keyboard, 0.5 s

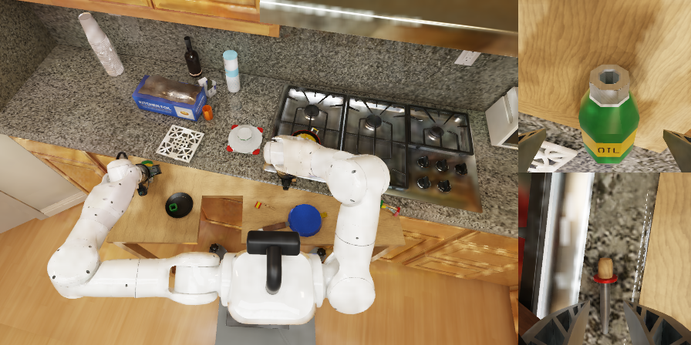R 106 1065 547, 17 97 19, -8 20 -98, 27. L -479 1049 568, -15 85 51, -96 -1 -28, 86. Camera 1102, -1 88 47, 100 1 0

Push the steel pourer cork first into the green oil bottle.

R> d2 f18 w5 j1 x1 L> a7 f24 w17
